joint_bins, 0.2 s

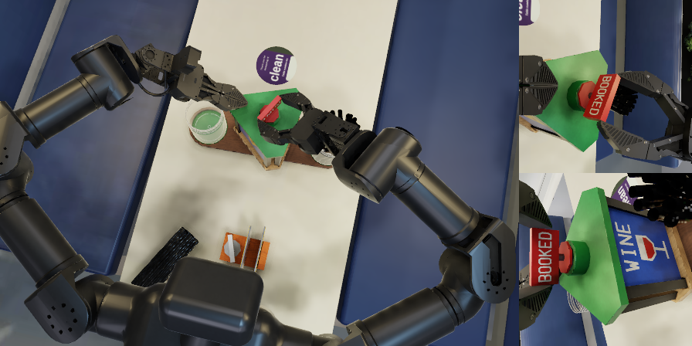R joints -95 -54 77 -113 84 -56 3, 483 -22 269, 38 67 -64, -88 48 -2, 72. L joints -107 52 -114 -91 72 9 -51, 501 61 227, 2 -83 -56, -100 -3 0, 0. Camera 166 -68 1259, 17 4 -98, 22 -98 -1

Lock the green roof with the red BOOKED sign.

135 129 120 121 88 129 187 72 128 128 128 128 128 128 128 0
